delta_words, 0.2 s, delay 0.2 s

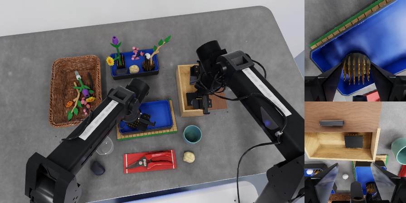R 141 620 269, -20 97 11, 2 12 -99, 64. L -70 712 192, 2 100 3, 93 -1 -38, 56. Camera 743, 0 93 36, 100 0 0

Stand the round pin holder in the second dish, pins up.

R right 8 down 11 away 6 tipnear 4 ccw 1 tipright 8 close 1 L left 4 down 3 near 6 tipnear 2 tipleft 1 close 40
